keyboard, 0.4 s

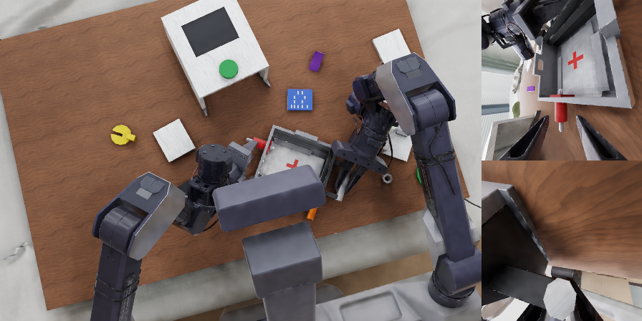R 218 1276 137, -40 48 -78, 91 25 -32, 15. L 22 1267 209, 48 66 58, -23 73 -64, 36. Camera 1342, 0 99 15, 100 0 0

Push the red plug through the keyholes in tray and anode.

R> x15 L> r11 w7 k14 j5
